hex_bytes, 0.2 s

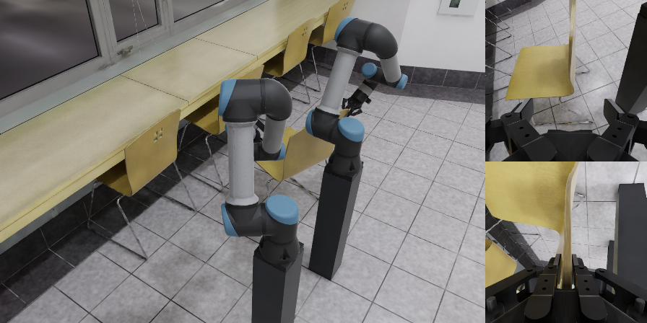R 550 1220 1941, -60 73 -33, 68 25 -69, 12. L 95 1137 1581, 46 68 57, 59 24 -77, 85. Camera 1249, 0 62 78, 100 0 0

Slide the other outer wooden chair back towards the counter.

800800800800800800FFF98A7A5A927528408B0002
